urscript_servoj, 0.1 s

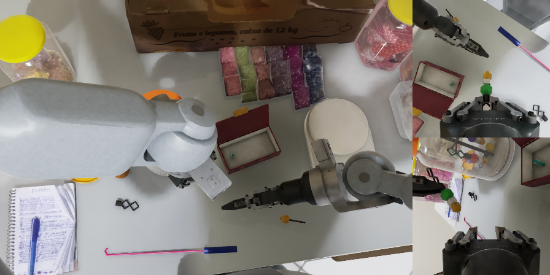R joints -43 21 -40 119 110 -29 -5, 241 -23 83, 4 87 -49, 14 -49 -86, 32. L joints 123 67 -78 -125 -35 23 44, 300 35 162, 5 -9 -99, -52 85 -10, 12. Camera 100 53 980, 32 -6 -95, -17 -99 0
servoj([-0.7529, 0.3611, -0.7025, 2.0855, 1.9244, -0.5100, -0.0893]) # right
rq_move(174) # right
servoj([2.1401, 1.1746, -1.3672, -2.1794, -0.6053, 0.3935, 0.7621]) # left
rq_move(225) # left

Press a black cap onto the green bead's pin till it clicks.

servoj([-0.7533, 0.3235, -0.6949, 2.1516, 2.0985, -0.4909, 0.0795]) # right
rq_move(173) # right
servoj([2.1469, 1.1916, -1.4179, -2.1448, -0.7262, 0.5011, 0.7766]) # left
rq_move(255) # left
